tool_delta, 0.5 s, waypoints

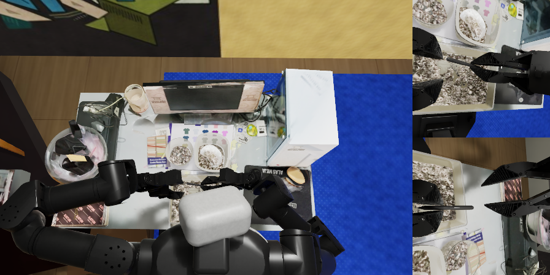R -13 1199 203, -77 64 5, 8 3 100, 7. L -97 1159 186, 52 85 6, 11 0 -99, 33. Camera 1381, 0 95 32, 100 0 0

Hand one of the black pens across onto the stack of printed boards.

R498492490515485482493 L500500500500500500499
